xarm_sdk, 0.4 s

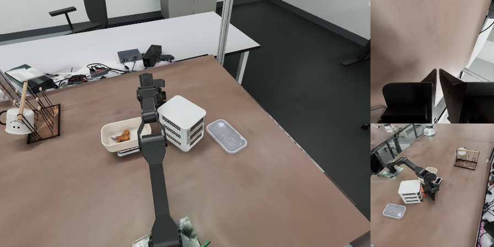R 632 -204 54, 52 -53 -67, 67 -23 71, 5. Camera -120 -1 736, 62 -26 -74, -39 -92 0
arm.set_servo_cartesian([631.6, -204.3, 54.5, 133.3, 13.7, 57.3])
arm.set_gripper_position(47)

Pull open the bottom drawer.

arm.set_servo_cartesian([632.3, -204.3, 49.3, 133.2, 13.8, 57.3])
arm.set_gripper_position(46)
